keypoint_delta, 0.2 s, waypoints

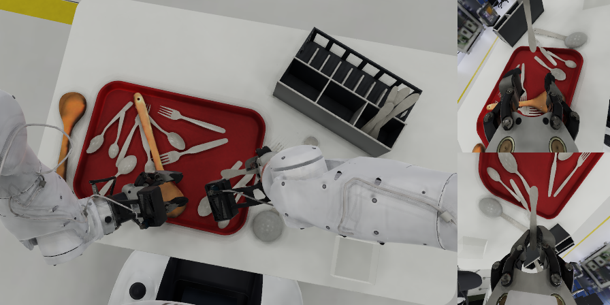R 61 828 107, -18 96 21, -29 -26 92, 12. L -103 889 78, 85 38 36, 21 38 -90, 44. Camera 998, 0 99 17, 100 0 0

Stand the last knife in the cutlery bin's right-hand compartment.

R526491514511498512516505490 L488499511496509507485512515
